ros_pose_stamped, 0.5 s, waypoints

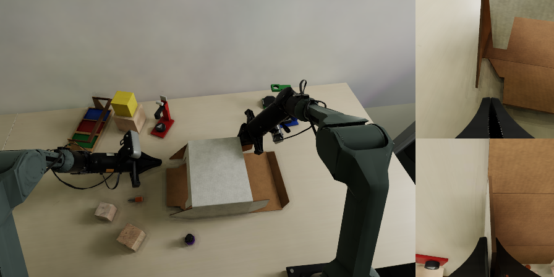R 425 -172 72, 0 56 -83, -100 -1 -1, 3. L 393 95 44, 18 -87 -46, -98 -19 -1, 0. Camera 4 -34 723, 57 -5 -82, -9 -100 0
right_pose: {position: {x: 0.4250, y: -0.1719, z: 0.0720}, orientation: {x: -0.679, y: 0.673, z: 0.204, w: 0.208}}
right_gripper: {position: 0.0025}
left_pose: {position: {x: 0.3932, y: 0.0951, z: 0.0437}, orientation: {x: 0.659, y: -0.546, z: 0.403, w: 0.325}}
left_gripper: {position: 0.0000}

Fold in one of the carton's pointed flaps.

right_pose: {position: {x: 0.4255, y: -0.1740, z: 0.0724}, orientation: {x: -0.675, y: 0.678, z: 0.202, w: 0.212}}
right_gripper: {position: 0.0000}
left_pose: {position: {x: 0.4006, y: 0.0971, z: 0.0411}, orientation: {x: 0.664, y: -0.540, z: 0.402, w: 0.324}}
left_gripper: {position: 0.0400}
